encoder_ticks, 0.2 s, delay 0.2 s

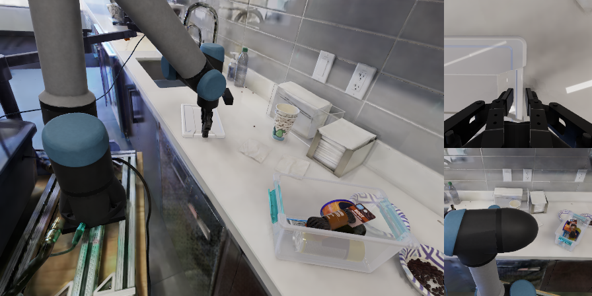R joints -169 -84 132 -138 -90 24, 374 208 27, 0 0 -100, -23 -97 0, 20. Camera 87 -486 478, 39 73 -57, 91 -39 12
124,1089,3550,481,1025,2325,20

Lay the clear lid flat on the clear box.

124,1089,3549,482,1025,2325,0
